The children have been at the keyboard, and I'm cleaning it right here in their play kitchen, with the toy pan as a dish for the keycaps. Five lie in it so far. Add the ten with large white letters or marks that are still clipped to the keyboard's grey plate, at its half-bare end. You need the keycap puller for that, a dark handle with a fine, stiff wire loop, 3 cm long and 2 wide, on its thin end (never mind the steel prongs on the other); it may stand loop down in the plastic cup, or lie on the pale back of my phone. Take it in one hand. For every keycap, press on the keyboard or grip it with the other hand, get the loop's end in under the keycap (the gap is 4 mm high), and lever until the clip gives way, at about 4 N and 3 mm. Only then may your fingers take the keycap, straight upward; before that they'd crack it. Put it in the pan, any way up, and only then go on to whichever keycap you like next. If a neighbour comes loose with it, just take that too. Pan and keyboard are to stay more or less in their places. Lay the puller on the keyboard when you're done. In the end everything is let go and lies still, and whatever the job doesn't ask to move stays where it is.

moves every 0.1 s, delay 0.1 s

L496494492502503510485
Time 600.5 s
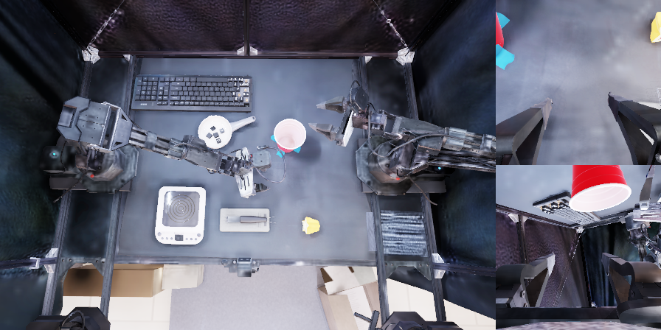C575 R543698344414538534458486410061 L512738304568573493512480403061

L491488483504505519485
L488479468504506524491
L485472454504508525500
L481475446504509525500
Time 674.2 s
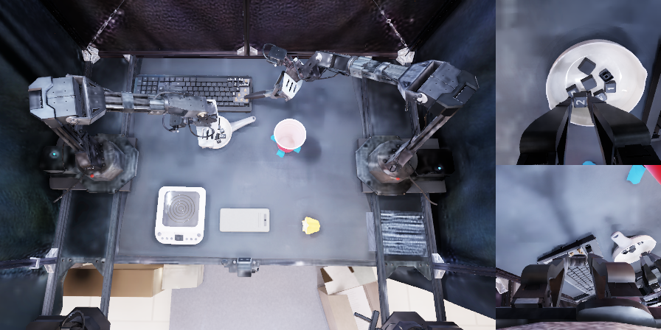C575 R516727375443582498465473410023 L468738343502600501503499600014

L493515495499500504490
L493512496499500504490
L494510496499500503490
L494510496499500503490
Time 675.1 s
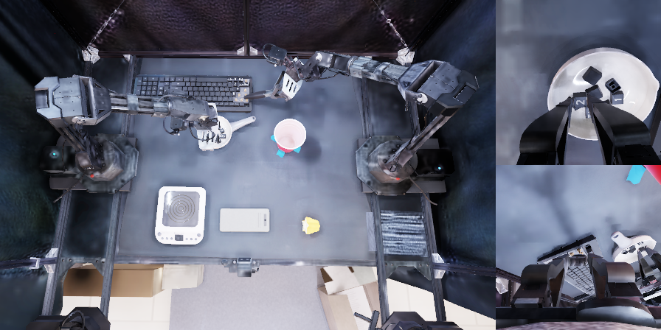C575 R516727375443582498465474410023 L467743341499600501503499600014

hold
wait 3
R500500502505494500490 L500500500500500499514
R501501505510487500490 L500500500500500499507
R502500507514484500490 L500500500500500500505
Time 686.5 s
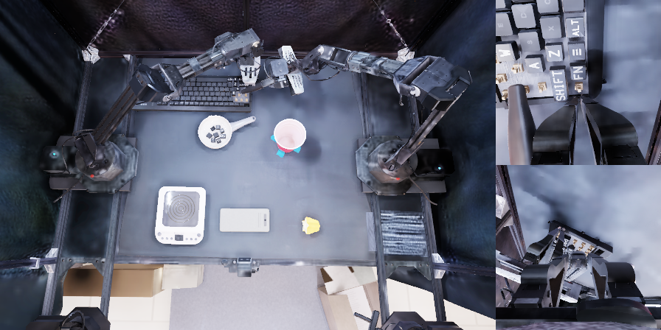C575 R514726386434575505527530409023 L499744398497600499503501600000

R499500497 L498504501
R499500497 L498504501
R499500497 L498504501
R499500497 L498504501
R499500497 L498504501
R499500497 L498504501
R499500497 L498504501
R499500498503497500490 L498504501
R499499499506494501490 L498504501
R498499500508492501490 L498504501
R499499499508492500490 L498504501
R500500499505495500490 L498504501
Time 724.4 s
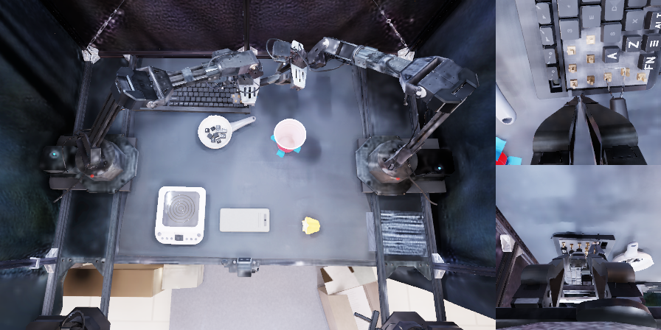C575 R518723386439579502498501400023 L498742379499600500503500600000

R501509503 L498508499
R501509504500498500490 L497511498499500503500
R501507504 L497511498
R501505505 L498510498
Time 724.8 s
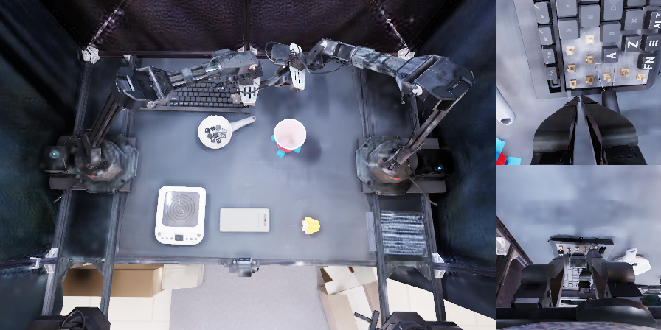C575 R518726386439579499502501400023 L498742379498600500503500600000

R501503505 L499510499
R501503504 L499510499
R501501504 L499510499
R501501504 L499511499
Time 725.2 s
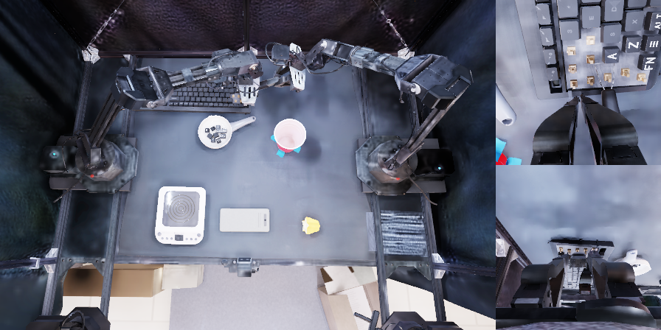C575 R518727386439579499502501400023 L498742379498600500503500600000

R501501504 L499509499
R501501504 L499506499
R501500503 L500503499
R501498502 L500503499
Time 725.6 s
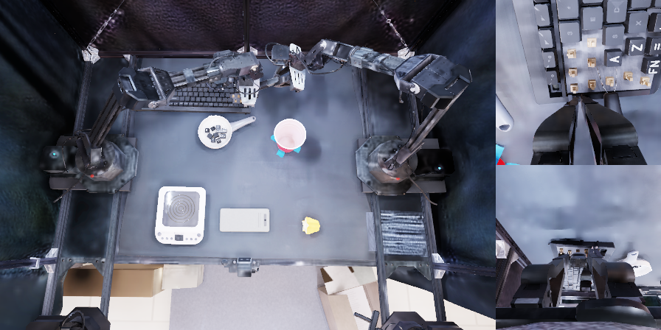C575 R518727386439579499502501400023 L498744379497600499503501600000

R501498502 L499503499
R501498502 L500502499
R501499502 L500502499
R501499502
L500502499
L499502500
L499502500
L499502500
L499502499
L499502500
L499502500
L499502500
R499499501 L499502500
R500499502501500500490 L499502500
R500499502 L499502500
R500500502 L499502500
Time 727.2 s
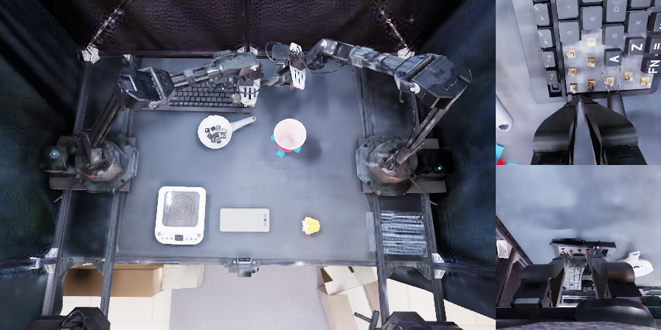C575 R518727387439579500501501400023 L498744379497600499503501600000

R499500501501501500490 L499502500
L499502500
R497501498500502500490 L499502500
R496501498 L499502500
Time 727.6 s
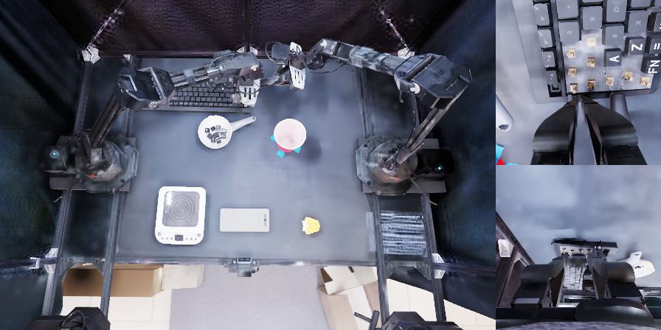C575 R518727388439579501501502400023 L498744379497600499503501600000

R496501497 L499502500
R497501497500502499490 L499502500
R498501496494507500490 L499502500
R498500493489511500490 L499502500
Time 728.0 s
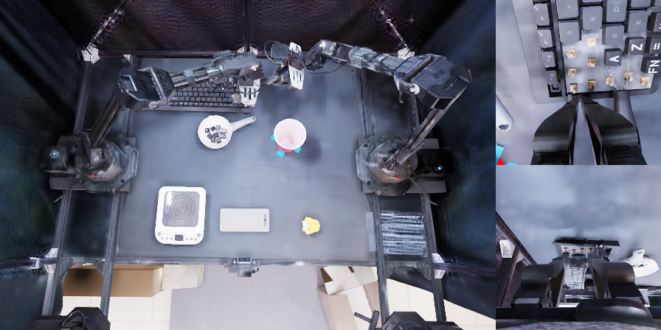C575 R517727388439579503497501400023 L498744379497600499503501600000

R499500492485514501490 L499502500
R499499492485514501490 L499502500
R499499492484515501490 L499502500
R498499492483516501490 L499502500
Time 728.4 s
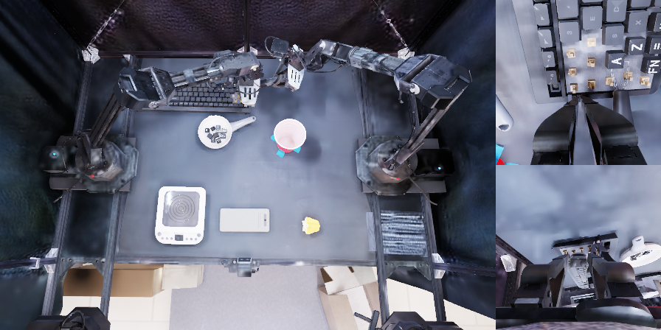C575 R517727386439579500480484403023 L498744379497600499503501600000

R498500494489510501490 L499502500
R499500496495504500490 L499502500
R499501497497502500490 L499502500
R499501498 L499502500
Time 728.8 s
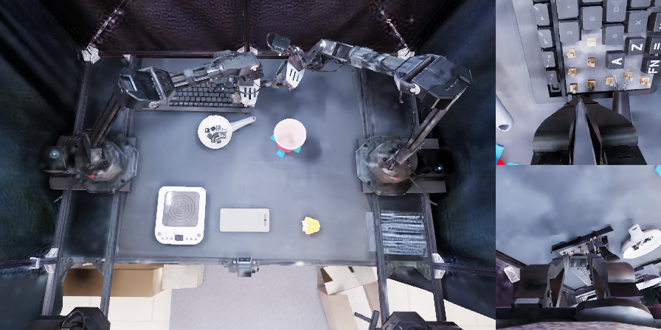C575 R517726385438578498471474408023 L498744379497600499503501600000

R499501498 L499502500
R499501498 L499502500
R499501498 L499502500
R499501499 L499502500
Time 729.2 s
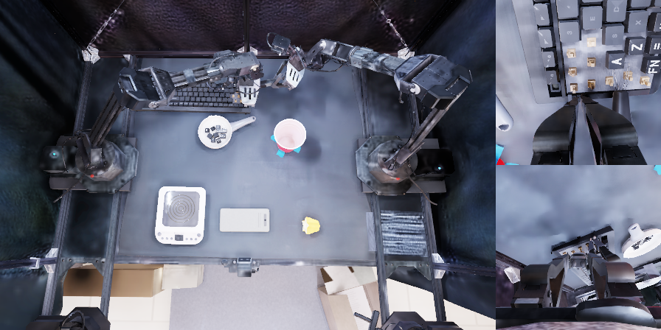C575 R517726385438578498470473409023 L498744379497600499503501600000

R499501499 L499502500
L499502500
L499502500
L499502500
L499502500
R500501500 L500495500501500499500
R501501499 L502488501501500498500
L503480501502501496500
L504473502502501495500
L497466506502501496524
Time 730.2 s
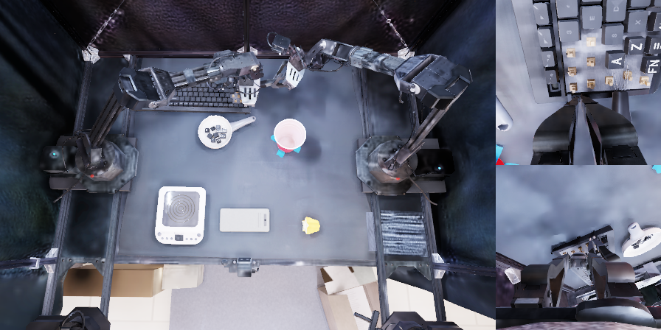C575 R517726385438578497469472409023 L498743379498600500503500600000

R502501499 L489462510501500498524
R502501499 L478467517500500499517
R502501499 L470475524
R502501500 L472485523
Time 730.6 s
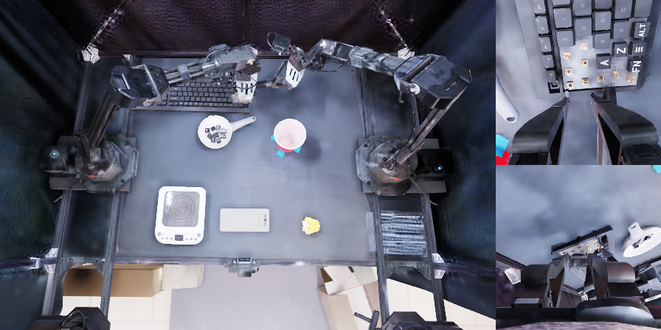C575 R517726385438578497469472409023 L494738381497600500504501600023

L479492517
L490495508
L497495503
L500491501
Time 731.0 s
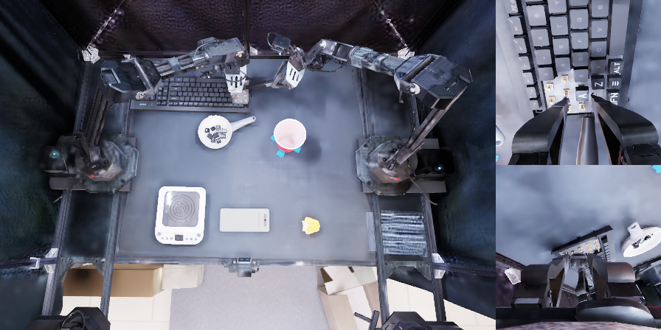C575 R517726385437578497469472409023 L487739387496600499502501600023

L500488501
L501487501
L501486501
L501486501
L501486501
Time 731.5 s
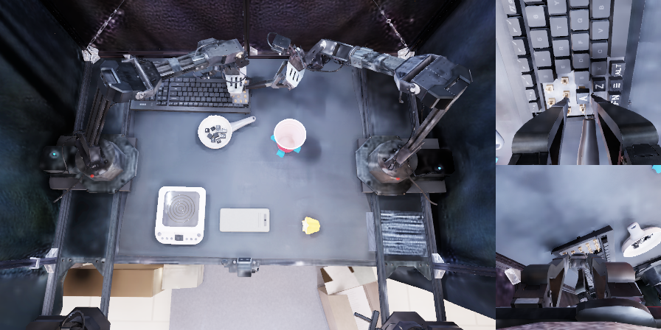C575 R517726385438578497469472409023 L487740387497600499503501600023

L500489501
L500492501
L500497501
hold
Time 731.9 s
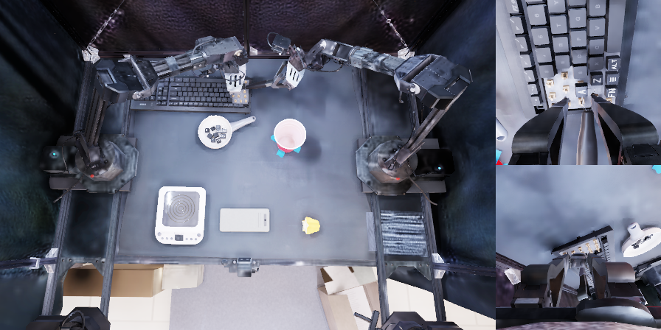C575 R517726385438578497469472409023 L487737387499600500503500600023

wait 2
L499502501
L499504502500500501500
L499506502
L499510501499500502500
L499511501
L499512501
L500511501
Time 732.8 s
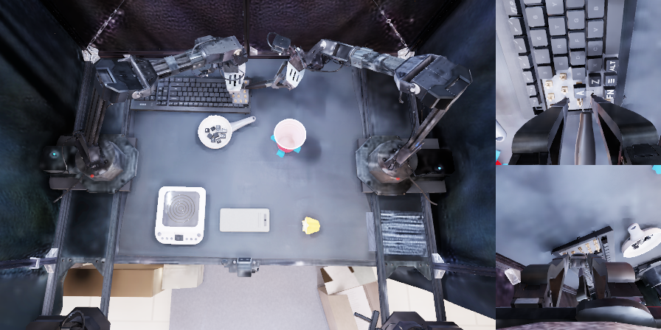C575 R517726385438578497469472409023 L487737387499600500503500600023

L500511500
L500511501
L500511501
L500510500
L501506501
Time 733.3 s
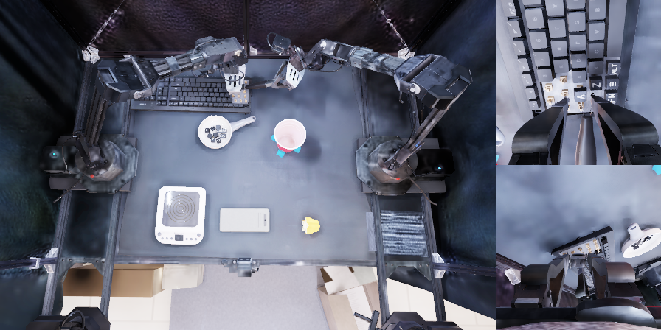C575 R517726385438578497469472409023 L487739387497600499503501600023

L501503501
hold
hold
hold
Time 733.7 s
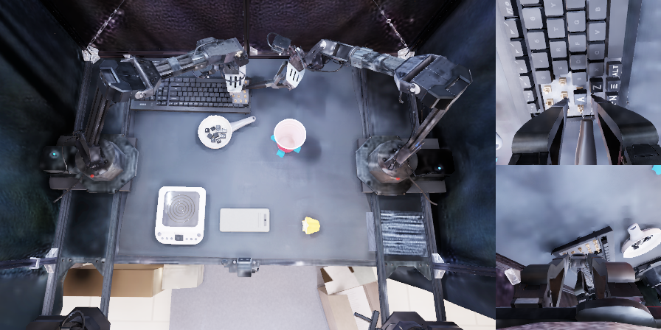C575 R517726385438578497469472409023 L487740387497600499503501600023

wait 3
L499501499
L499502499
L499502499
L499502499
L498502498499500501485
L498502498499500501485
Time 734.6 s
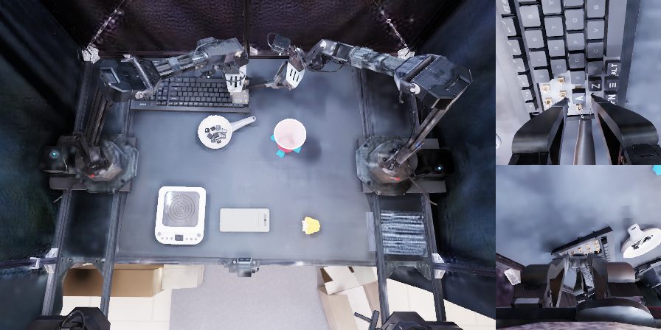C575 R517726385438578497469472409023 L487740388498600500503500600020

L499501499499500501492
L499501499500500501495
L499501499500500501495
L499501499500500501495
L500488500501500498490
L502475501502500496490
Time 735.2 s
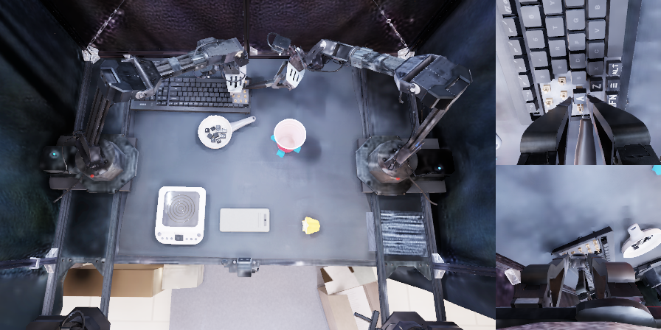C575 R517726385438578497469472409023 L487740387497600499503501600014

L502476501502500497490
L502479501502500497490
L502486501502500497490
L503487501502500497490
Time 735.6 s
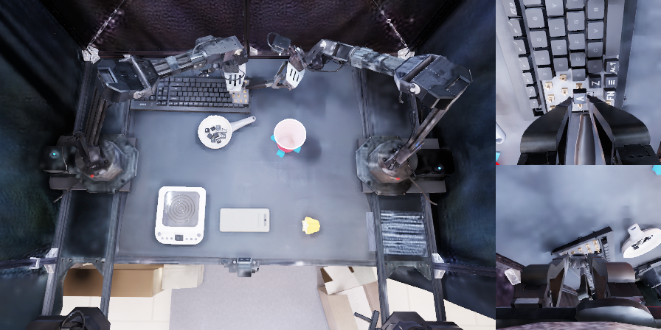C575 R517726385438578497469472409023 L487738387498600500503500600014

L503487501501500497490
L502489500
L502491500
L501494500
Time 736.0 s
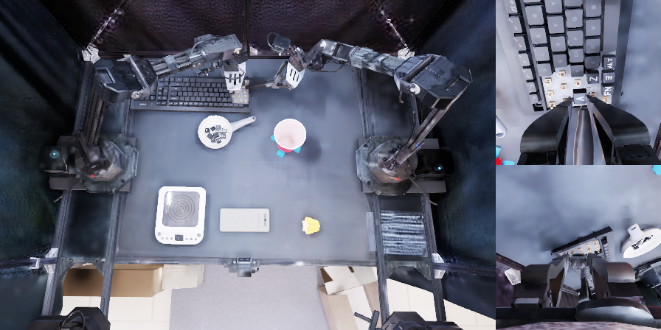C575 R517726385438578497469472409023 L487735388499600501503499600014

L501498500
hold
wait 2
L494493491
L488486482
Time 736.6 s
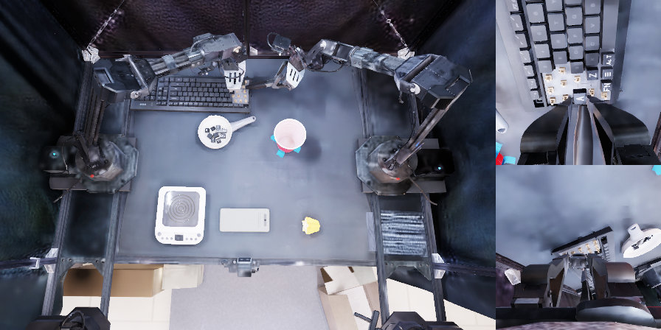C575 R517726385438578497469472409023 L487734387500600501503499600014

L480484469
L476487457500500501490
L474494449
L471500447
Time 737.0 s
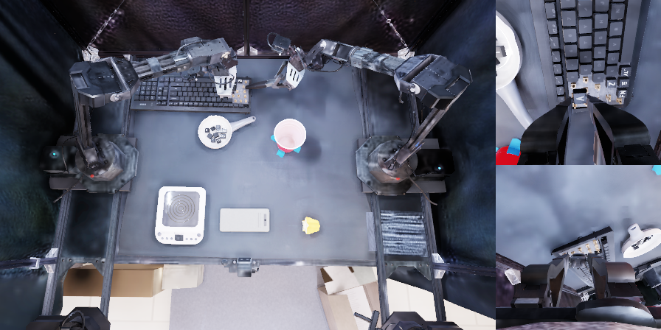C575 R517726385438578497469472409023 L478728375500600501502499600014

L470509449499501502490
L469515451
L475525459
L480532466
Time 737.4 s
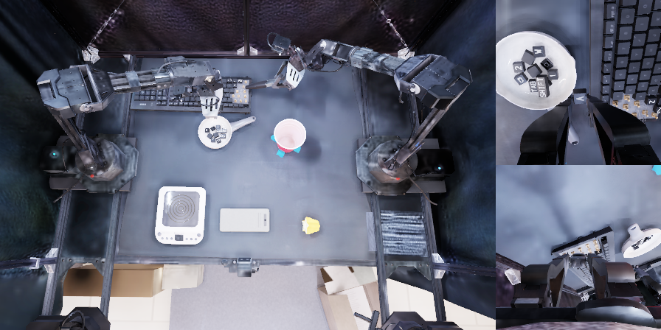C575 R517726385438578497469472409023 L470730361500600501503499600014

L488534479
L492531488
L496524493
L497521495
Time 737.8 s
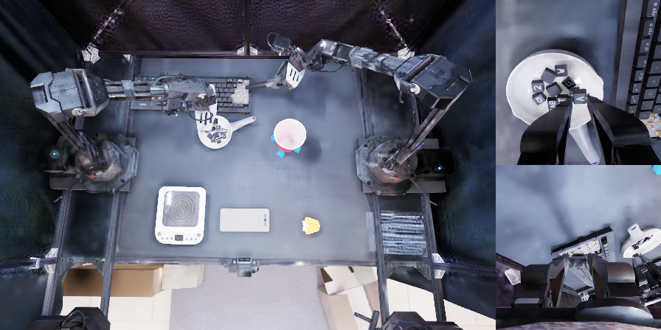C575 R517726385438578497469472409023 L466737355501600501503499600014

L497518495499500503490
L496515495499500504490
L497513496499500504490
L496513495499501504490
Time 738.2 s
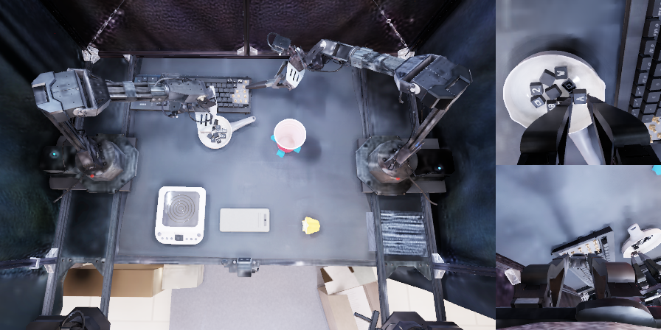C575 R517726385438578497469472409023 L466739355502600501503499600014

L497512495499501503490
L497512495499501503490
L497510497
L498506498
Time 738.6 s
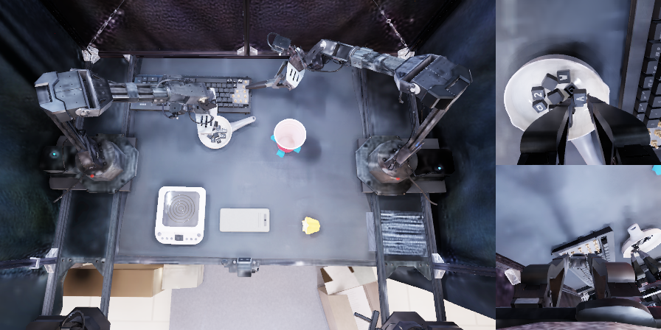C575 R517726385438578497469472409023 L466741354500600501503499600014

L499503499
hold
hold
hold
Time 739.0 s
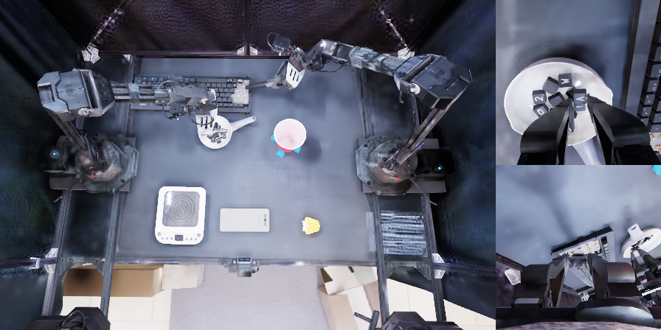C575 R517726385438578497469472409023 L465742354499600500504500600014

hold
R501501502506493500490 L500500500500499500514
R501501504512487500490 L500500500500499500508
R503501506515484499490 L500500500500500500505
R504501507515484499490
R503500509516484500490 L500488501
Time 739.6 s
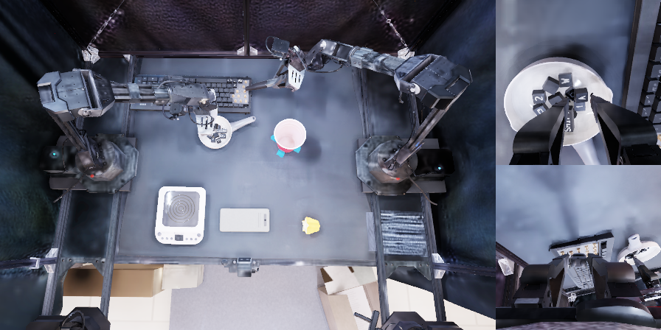C575 R517727385438579498484485402023 L465742354499600501503500600022

R502500510516484500490 L501477502
R504498510511490502490 L507464514
R504496508505494503490 L516455526
R504494508501497504490 L520472539501500498478
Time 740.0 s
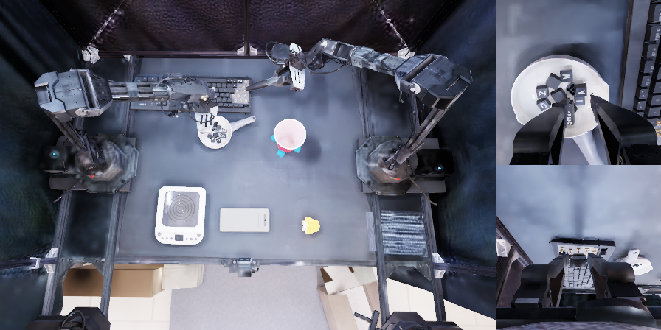C575 R518726387438578500502501400023 L466737354496600500504501600021

R505494506499498504490 L521492547501499498478
R503491505500499504490 L517512537500498498490
R501489504502500503490 L512519526
R497488502501502500490 L509516513
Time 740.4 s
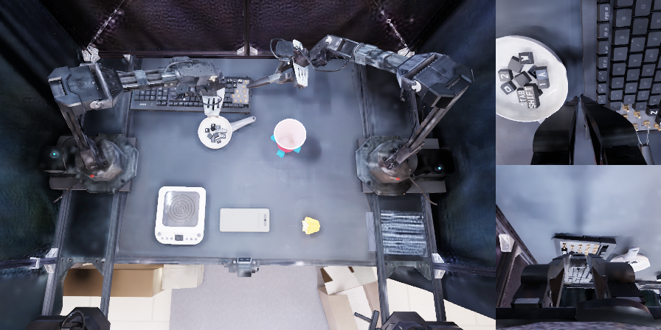C575 R519725389435576498504502400023 L471736366497600499503501600000

R495487501501504496490 L506510508
R492487503500506495490 L504504506
R488486503501505494490 L503502506
R491492504502503496490 L502500505
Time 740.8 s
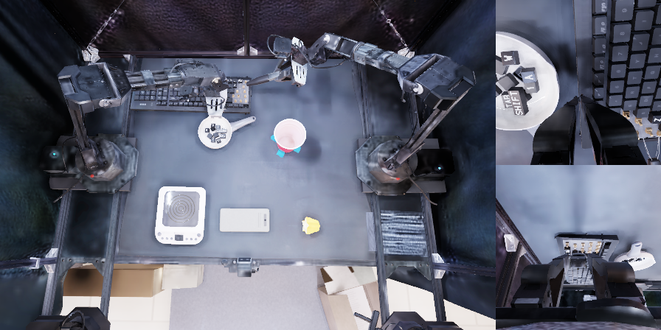C575 R518722389438579501498500400023 L473740368498600500503500600000

R493499504 L501498505
R496504504 L501498505
R497505503 L500498504
R498504502 L500497504
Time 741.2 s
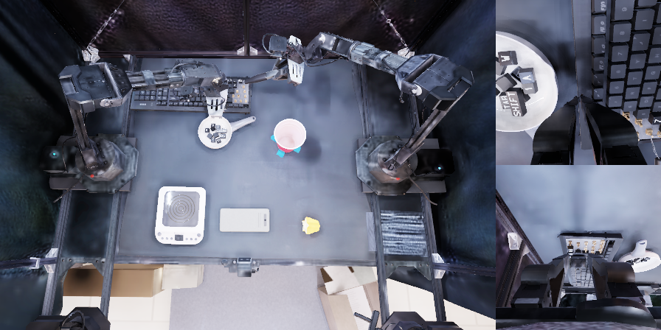C575 R517722390441580503496502400023 L473741368498600500503500600000

R498502501 L501498502
R498502501 L501498502
R499502500 L501498500
R499502500 L501498500
R499502500 L501498500
R498501501 L501498500
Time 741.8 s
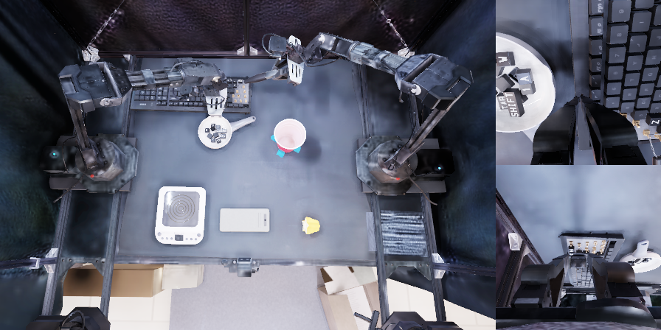C575 R516722390440580504496502400023 L472741369498600500503501600000

R499501500 L501498500
L501498500
L501498500
L501498500
L501498500
L501498500
R499503502501498500490 L500500501500500501500
R500508503502495500490 L500502500
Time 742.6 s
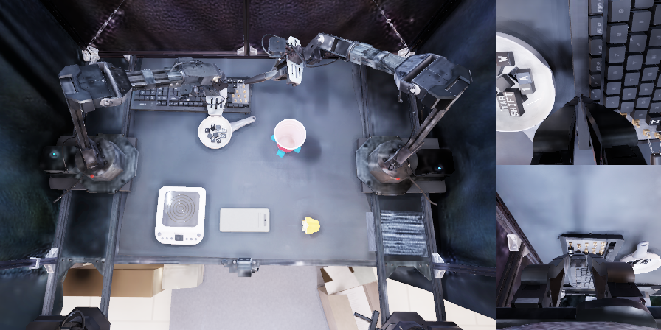C575 R516723390441580503497502400023 L473741369499600500503500600000

R500510503501496500490 L498506500
R501510503 L497510499499500503500
R501509503500499500490 L496510499499500503500
R501509504 L496509499
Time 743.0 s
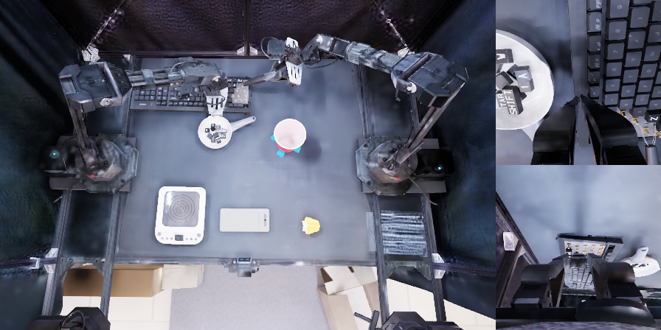C575 R516725390440580502502504400023 L473741369499600500503500600000

R502508503 L497508499
R501504502 L497508499
R501501501 L497508499
L498506499
